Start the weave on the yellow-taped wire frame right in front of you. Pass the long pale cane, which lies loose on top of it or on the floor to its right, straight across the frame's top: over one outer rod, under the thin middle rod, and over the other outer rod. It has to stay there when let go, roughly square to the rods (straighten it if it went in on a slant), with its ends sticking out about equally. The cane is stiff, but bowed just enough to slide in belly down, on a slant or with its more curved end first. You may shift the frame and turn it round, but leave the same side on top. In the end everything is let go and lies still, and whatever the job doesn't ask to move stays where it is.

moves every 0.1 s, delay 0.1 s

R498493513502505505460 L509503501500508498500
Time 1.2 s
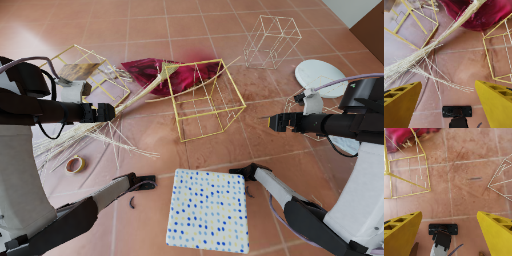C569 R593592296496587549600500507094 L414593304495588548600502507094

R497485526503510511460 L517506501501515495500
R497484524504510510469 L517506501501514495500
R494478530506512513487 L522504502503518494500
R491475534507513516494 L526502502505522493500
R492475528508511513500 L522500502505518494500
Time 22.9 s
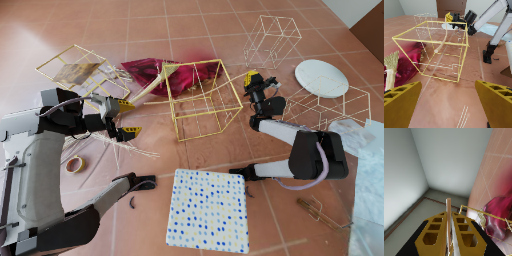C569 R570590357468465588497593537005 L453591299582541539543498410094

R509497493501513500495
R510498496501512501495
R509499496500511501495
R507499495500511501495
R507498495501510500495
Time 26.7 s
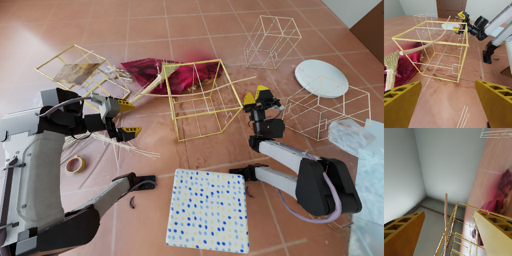C569 R576597338485466593504593535089 L453591299582541539543498410094

R511497494
R510497495
R510498496
R510498495
R509497496
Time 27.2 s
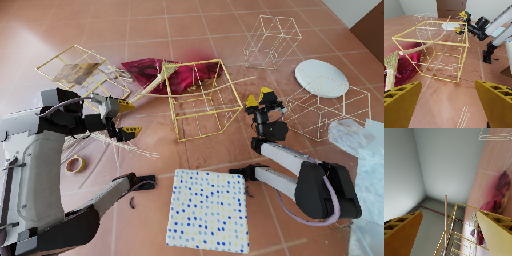C569 R579597336485466593504594535093 L453591299582541539543498410094

R506496498
R504495499
R504495499
R505495500
R505496500
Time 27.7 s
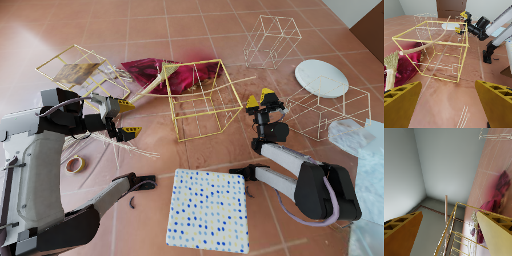C569 R580598335484466593503593535093 L453591299582541539543498410094

R505496500
R505496500
R505496500
R505496500
R505496500
R505496500
R505496500
R505496500
R505496500
R505496500
R504496500
R503497500
R502497501
R501498501
R501498501
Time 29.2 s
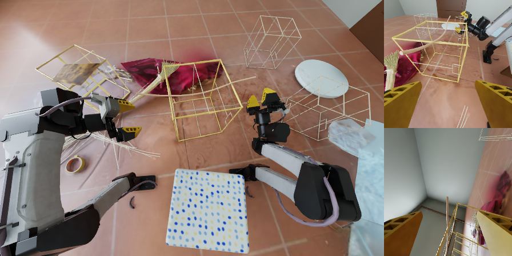C569 R581597335485465592502593536093 L453591299582541539543498410094

R501498501
hold
hold
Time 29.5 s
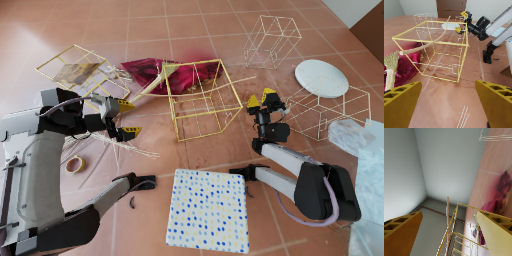C569 R581597334485465592502593536093 L453591299582541539543498410094

done
